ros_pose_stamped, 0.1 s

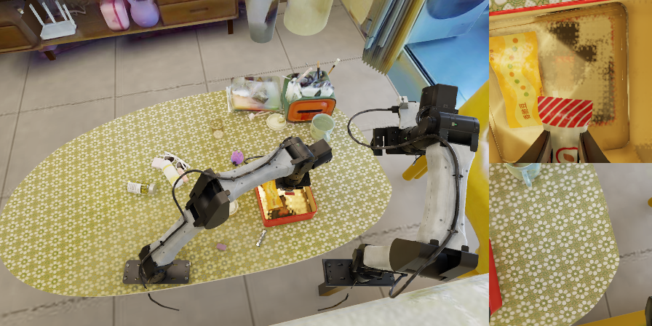R 276 -355 306, 45 -1 -89, 0 -100 1, 98. L 254 -103 102, 15 -2 -99, 7 -100 3, 19. Camera -154 30 977, 49 1 -87, 0 -100 -1
right_pose: {position: {x: 0.2764, y: -0.3548, z: 0.3057}, orientation: {x: 0.973, y: 0.001, z: 0.229, w: 0.005}}
right_gripper: {position: 0.0982}
left_pose: {position: {x: 0.2538, y: -0.1033, z: 0.1025}, orientation: {x: 0.996, y: 0.036, z: 0.076, w: 0.011}}
left_gripper: {position: 0.0187}

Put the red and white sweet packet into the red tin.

left_pose: {position: {x: 0.2511, y: -0.0998, z: 0.0668}, orientation: {x: 0.991, y: 0.102, z: 0.086, w: -0.004}}
left_gripper: {position: 0.0155}
